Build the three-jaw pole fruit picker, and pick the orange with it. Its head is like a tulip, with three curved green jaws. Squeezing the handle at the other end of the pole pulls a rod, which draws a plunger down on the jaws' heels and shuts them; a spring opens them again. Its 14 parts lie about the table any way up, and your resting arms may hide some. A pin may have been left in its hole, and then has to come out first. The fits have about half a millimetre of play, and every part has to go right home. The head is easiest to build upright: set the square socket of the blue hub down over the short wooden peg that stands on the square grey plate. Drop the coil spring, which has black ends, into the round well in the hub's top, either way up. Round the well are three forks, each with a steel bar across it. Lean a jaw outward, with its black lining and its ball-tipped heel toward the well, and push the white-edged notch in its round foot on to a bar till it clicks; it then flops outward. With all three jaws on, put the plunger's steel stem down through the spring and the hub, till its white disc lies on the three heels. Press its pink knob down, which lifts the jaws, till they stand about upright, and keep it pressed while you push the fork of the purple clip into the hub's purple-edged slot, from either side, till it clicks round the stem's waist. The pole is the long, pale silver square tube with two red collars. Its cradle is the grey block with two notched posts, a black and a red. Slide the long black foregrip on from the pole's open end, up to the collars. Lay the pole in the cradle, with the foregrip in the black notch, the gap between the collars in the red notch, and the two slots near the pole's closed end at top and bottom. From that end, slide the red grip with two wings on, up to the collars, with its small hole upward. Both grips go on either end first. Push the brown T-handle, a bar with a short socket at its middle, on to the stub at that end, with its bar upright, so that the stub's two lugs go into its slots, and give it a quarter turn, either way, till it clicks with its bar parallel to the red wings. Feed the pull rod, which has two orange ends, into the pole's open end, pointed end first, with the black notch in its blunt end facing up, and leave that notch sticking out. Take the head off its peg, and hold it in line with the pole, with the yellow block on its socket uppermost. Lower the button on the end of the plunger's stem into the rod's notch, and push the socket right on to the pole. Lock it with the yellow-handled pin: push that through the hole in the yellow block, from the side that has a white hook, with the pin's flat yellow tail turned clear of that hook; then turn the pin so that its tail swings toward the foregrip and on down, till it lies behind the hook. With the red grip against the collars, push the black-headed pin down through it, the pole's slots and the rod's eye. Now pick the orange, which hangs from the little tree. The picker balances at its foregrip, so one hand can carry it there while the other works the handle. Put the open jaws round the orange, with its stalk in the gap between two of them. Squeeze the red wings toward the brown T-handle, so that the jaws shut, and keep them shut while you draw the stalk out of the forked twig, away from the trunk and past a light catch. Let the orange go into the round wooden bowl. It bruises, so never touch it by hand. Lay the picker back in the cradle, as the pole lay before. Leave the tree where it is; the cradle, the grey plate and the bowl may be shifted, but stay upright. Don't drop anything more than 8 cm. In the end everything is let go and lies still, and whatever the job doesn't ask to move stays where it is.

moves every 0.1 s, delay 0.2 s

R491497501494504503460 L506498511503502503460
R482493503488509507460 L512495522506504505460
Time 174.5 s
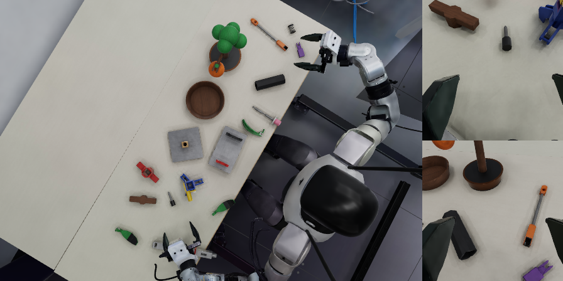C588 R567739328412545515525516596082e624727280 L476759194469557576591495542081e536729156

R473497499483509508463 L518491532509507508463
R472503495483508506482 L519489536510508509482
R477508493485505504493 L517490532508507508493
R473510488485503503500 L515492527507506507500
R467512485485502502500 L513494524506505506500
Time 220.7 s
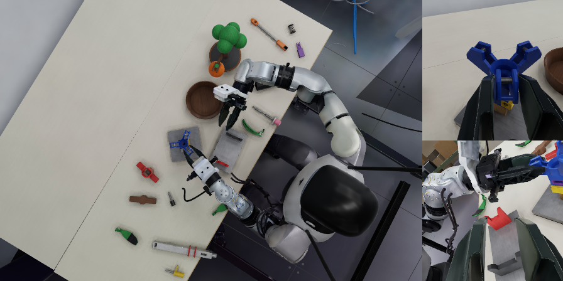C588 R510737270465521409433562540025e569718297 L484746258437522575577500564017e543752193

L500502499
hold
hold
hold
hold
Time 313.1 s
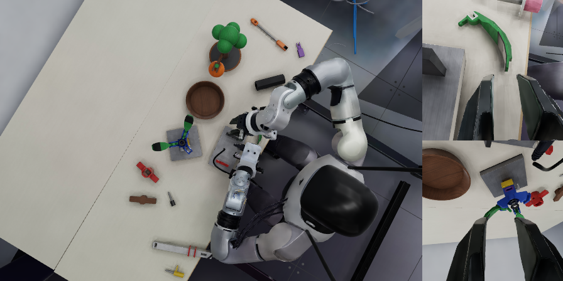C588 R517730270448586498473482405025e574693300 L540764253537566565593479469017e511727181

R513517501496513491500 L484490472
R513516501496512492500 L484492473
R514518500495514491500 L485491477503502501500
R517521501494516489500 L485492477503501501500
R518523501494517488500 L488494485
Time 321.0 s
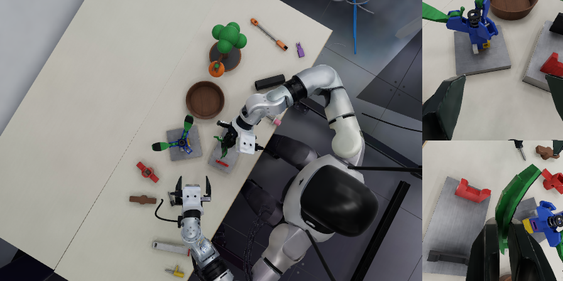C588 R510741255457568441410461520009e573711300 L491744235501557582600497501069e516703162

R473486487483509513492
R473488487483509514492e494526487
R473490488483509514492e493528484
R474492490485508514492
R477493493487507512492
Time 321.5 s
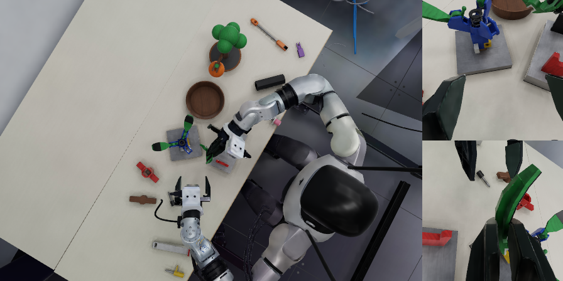C588 R499739248438542433422455544009e570721296 L491744235500557582600497502069e516702162

R482495494489506510492
R490494497494504507492
R494497499497502505492
R495499499497500504492
R495501498497500504492
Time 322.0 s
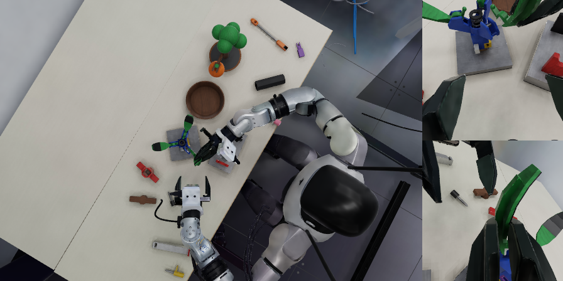C588 R491739245427523435433454558009e568729290 L491744235500557582600497502069e516702162

R495501498497500504492
R496501498498500503492
R496502498497500503492
R497501498498499503492
R499498497498499502492
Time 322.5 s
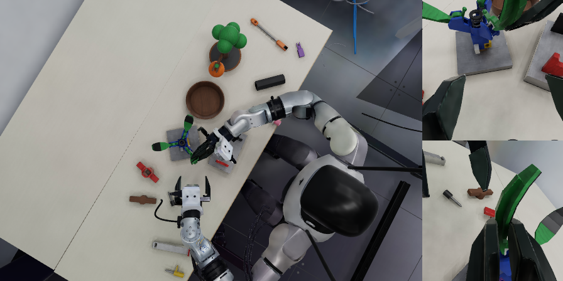C588 R488741246425519437436454562009e567731287 L491744235500557582600497502069e516702162

R501496496
R501496496
R502495495
R502495495500498502492
R502495495
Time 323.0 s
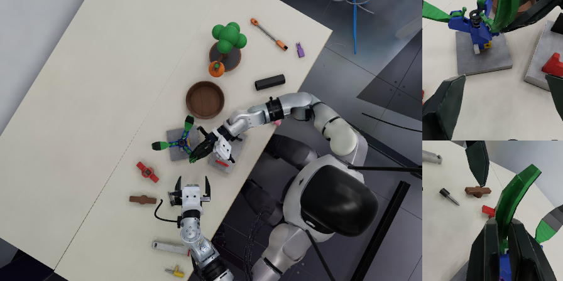C588 R487743247424518437437454563009e566732286 L491744235500557582600497502069e516702162

R501497497
R500498498
hold
hold
R500498502498499501492
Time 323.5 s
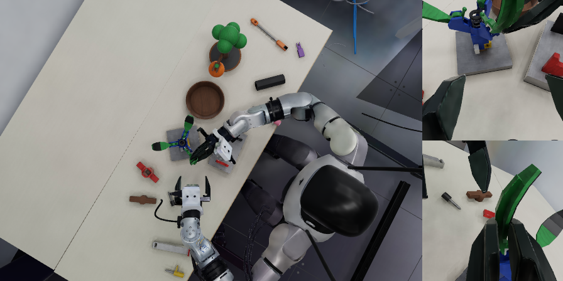C588 R488742245425516436437454562009e566732286 L491744235500557582600497502069e516702162

R500497505495499501492
R500497506495500501492
R500498506496501500492
R500500503
R500501503
R500501503
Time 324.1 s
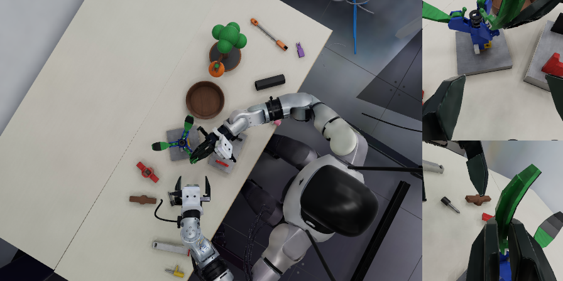C588 R488740246426513434437454563009e567732286 L491744235500557582600497502069e516703162

R500501503
R500501502
R499501502
hold
hold
hold
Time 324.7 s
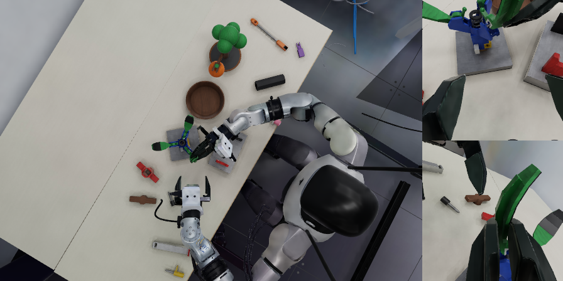C588 R488741247425513435437455564009e567732286 L491744235500557582600497502069e516703162

hold
R500500500
R500500501498500500492
R499502502
R499503502
R499506503
R498507503
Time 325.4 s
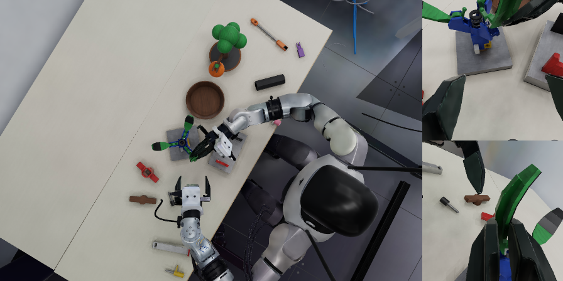C588 R488741247425512435437456564009e567733286 L491744235500557582600497502069e516703162

R498506503
R498507503
R498507503
R498507502
R498508503
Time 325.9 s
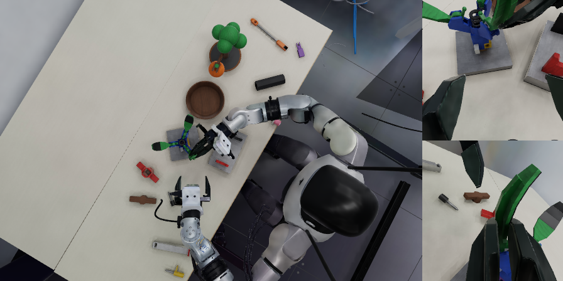C588 R487743248425511434437457565009e566733285 L491744235500557582600497502069e516703162

R497510505
R497511505
R499507503
R499507502
R499506502502501498492
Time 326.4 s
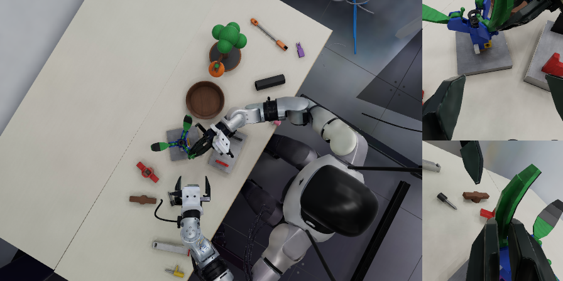C588 R486744249426509434437457565009e565734283 L491744235500557582600497502069e516703162

R499506502502501498492
R499506502502501498492
R499506502502501498492
R499506502
R499506502
R500506503
R501506504
R501507505
R502509505
R501509505
R501508504501502498492
R501508504501502497492
R500508504501502497492
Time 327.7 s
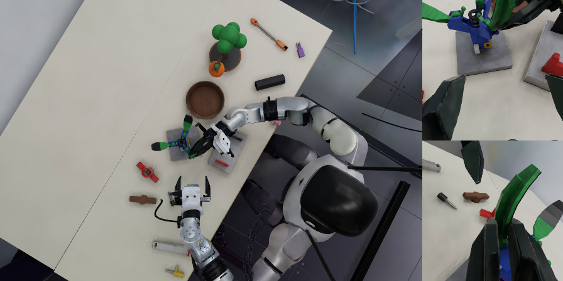C588 R487744249426508433437456564009e565734283 L491744235500557582600497502069e516703162

R501508504502501498492
R500507503
R500506503
R500506503
R500506502
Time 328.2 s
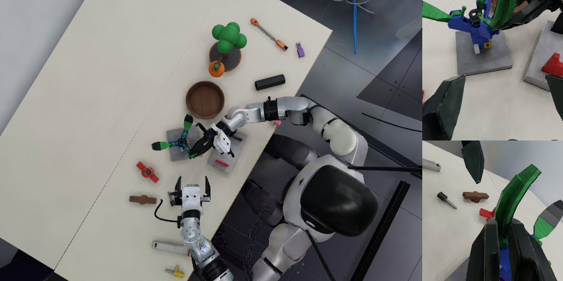C588 R487744249426508434438455564009e565734283 L491744235500557582600497502069e516703162

R500502501500501499492
R501499499500500500492
R501499500500500500514
R501500500500500500510
R500500500500500500507
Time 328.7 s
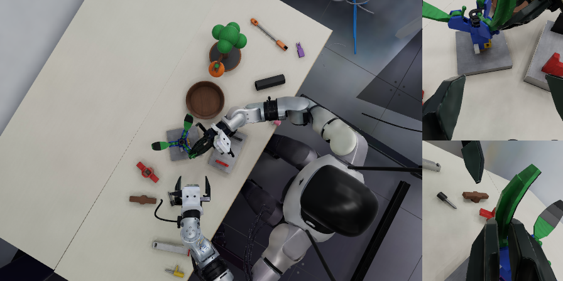C588 R487744249426509434438455564010e565734283 L491744235500557582600497502069e516703162

R500493495499498503500
R500492495499498503500
R501491494499498503500
R500493495
R500494496
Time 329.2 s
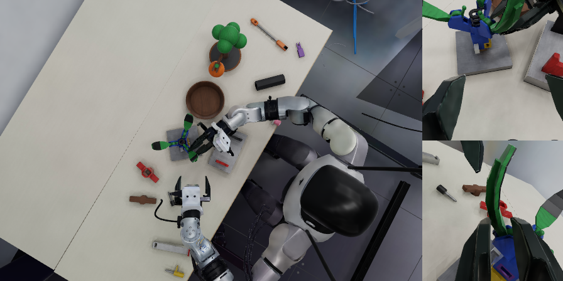C588 R487746251425511435438456565018e566734284 L491744235500557582600497502069e516703162

R511495508
R523495518
R532492522506497501500
R534487516513493503500
R535488514517490504500
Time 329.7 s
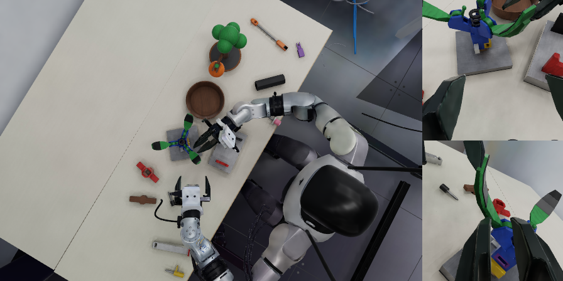C588 R492745254425511435438454563018e570733288 L491744235500557582600497502069e516703162

R535493512518490504500
R535497514519490504500
R536499515519490505500
R536502516519490505500
R536504516519491505500
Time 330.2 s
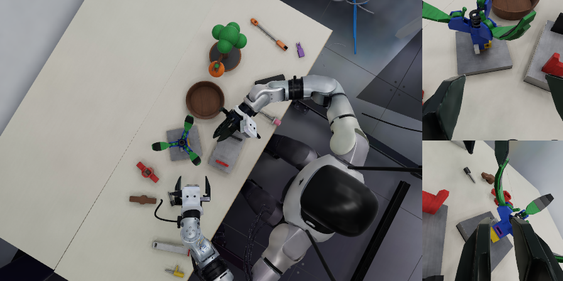C588 R507742262433526430433437540018e582726297 L491744235500557582600497502069e516703162

R535506517520491504500
R535508517520491504500e523490503
R535511518520491504500e522492501
R535512520520491505500
R534513521521491505500
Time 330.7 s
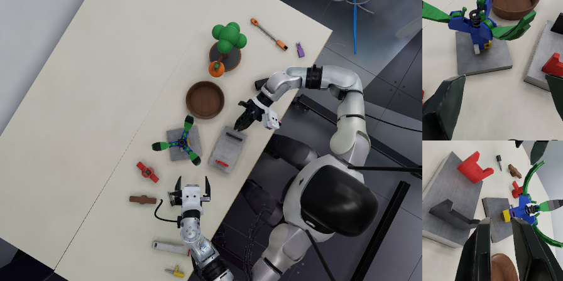C588 R523745270442543431433426510018e592719300 L491744235500557582600497502069e516703162

R534516521520492505500
R522512515514495503500
R522513516514495502500
R525516518515495503500
R523515517513497502500
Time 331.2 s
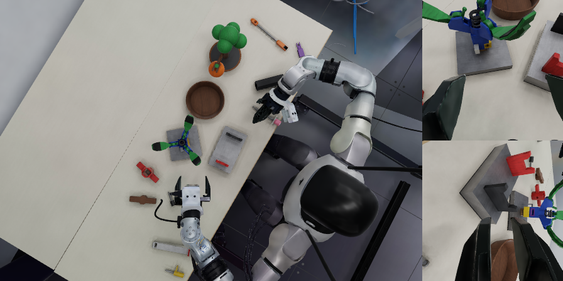C588 R537750276448558437439423480018e600716300 L491744235500557582600497502069e516703162

R520515516513497502500
R519515516513497502500
R521516515513496502500
R515511513510497502500
R511510512508498501500
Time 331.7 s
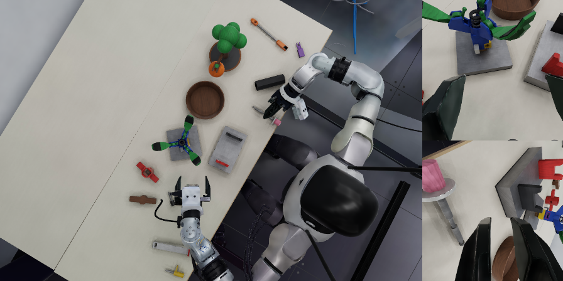C588 R546757281450566445444426462018e606715299 L491744235500557582600497502069e516703162

R510509510507499501500
R510510508506499500500
R509509507505500500500
R507507507504500500500
R508507506504500500500
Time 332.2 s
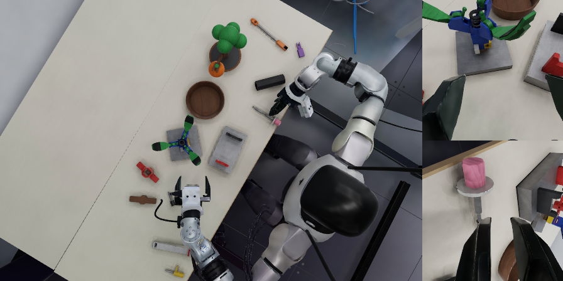C588 R551761284450571450448429452018e608716297 L491744235500557582600497502069e516703162

R507507506504500500500
R508508506503500500500
R505505505
R504503504
R503502503
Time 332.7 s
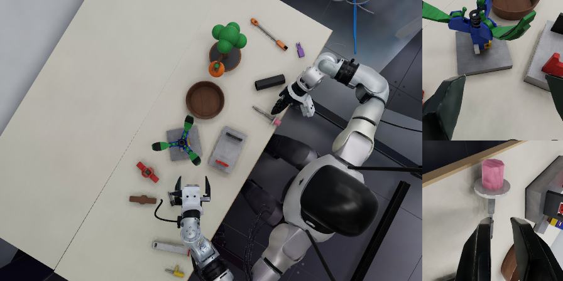C588 R553764285450572452450431448018e610717296 L491744235500557582600497502069e516703162

R503502503
R503502503
R502501503
R502501503
R501501502
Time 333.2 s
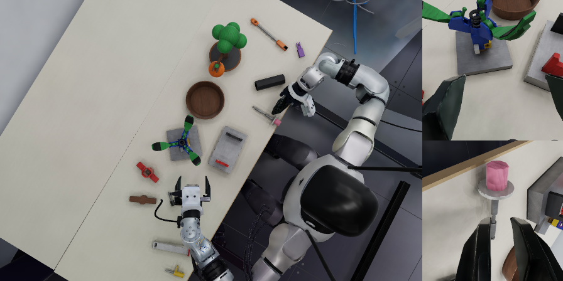C588 R554764285450573452450431448018e610717296 L491744235500557582600497502069e516703162

hold
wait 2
R498503497
R495507494498500501500
R493509491497500502500
R493509491497499502500
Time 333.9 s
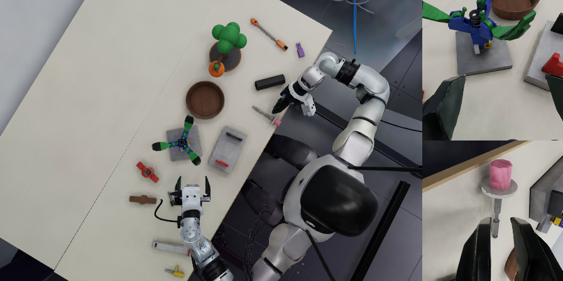C588 R554765286450573453449431448018e610717296 L491744235500557582600497502069e516703162

R494507493
R496505494499500501500
R496505495
R496506494
R495506492
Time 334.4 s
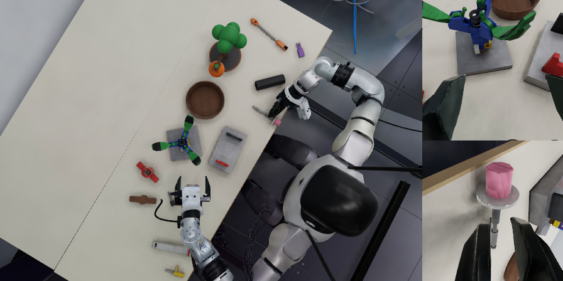C588 R551768283448570451450429450018e609721295 L491744235500557582600497502069e516703162

R496505494
R497503495
R499501496
R499500497499498500482
R499500497499498500482
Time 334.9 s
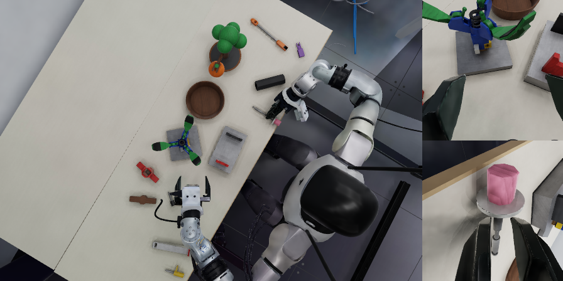C588 R550770282448570452450429451018e608723295 L491744235500557582600497502069e516703162

R500500497499499500493
R500500497499500500494
R499499498500500501494
hold
hold
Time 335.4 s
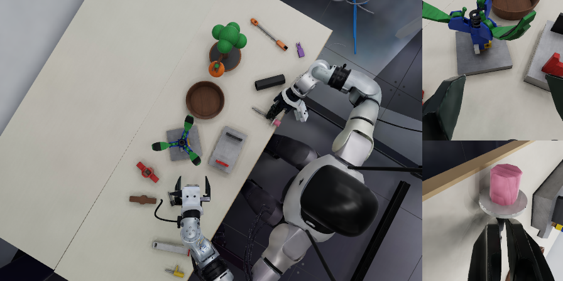C588 R549770282448570451450429450007e608723295 L491744235500557582600497502069e516703162

hold
hold
R497486500499501500493 L504487508502501503473
R496473500498501500493 L508473515505501505473
R490471500494504500493 L514467523507502508484
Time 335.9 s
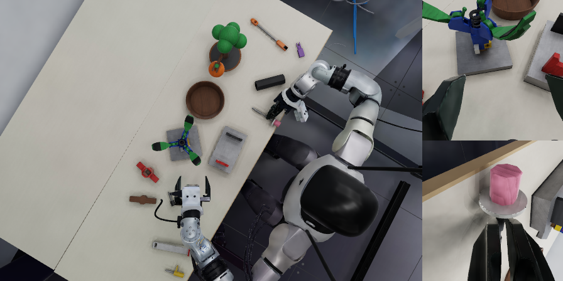C588 R549770281448570451450429450007e608723295 L490744235500557582600498502064e516702162

R483477500490507501493 L516469527509503509500
R481483500488509500493 L518471530509503510500
R488491502492507499493 L512481520506502506500
R487491502491507499493 L514487522507502507500
R483491503489509499493 L516490527509502510500
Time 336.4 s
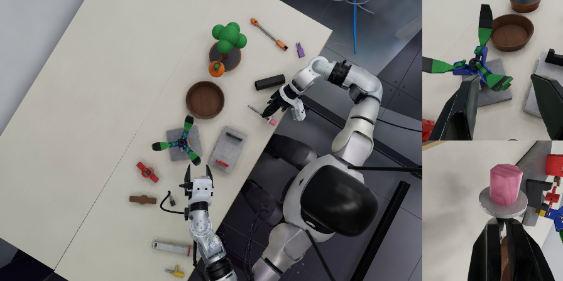C588 R544760281444565448448424461007e606719297 L496732245496547588599511498043e516701163

R481490503488509500493 L518489530509503511500
R481491503487510499493 L518499529508502512500
R479491504487510499493 L518507531508502512500
R480491503488510499493 L517510528508502512500
R481493503489510499493 L516516527507502512500
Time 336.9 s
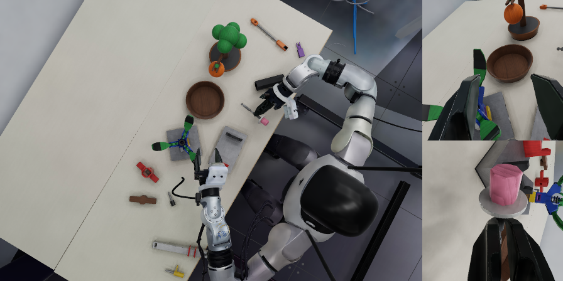C588 R536756282438556445444419480007e603720298 L503727257493533594597525498043e512709167

R481493504489509499493 L516522526507502512500
R479492504488509500493 L518524529509503513500
R486495504492507500493 L510517517505502510500
R484496504491508500493 L510522514504502508500
R478494504488510500493 L511527515505502507500
